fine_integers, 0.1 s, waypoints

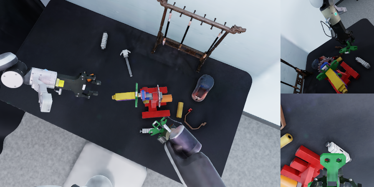R 412 -161 133, 6 19 -98, -96 29 0, 19. L 419 144 299, 37 -81 -45, -80 -3 -60, 37. Camera 321 -96 1029, 21 11 -97, 48 -88 0
41200,-16144,13298,-17669,23870,1783,1939,41855,14411,29943,14729,-20283,15173,3750

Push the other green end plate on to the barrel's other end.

41376,-10885,19623,-18207,21263,2379,0,43591,12718,32263,10890,-24122,15751,3644
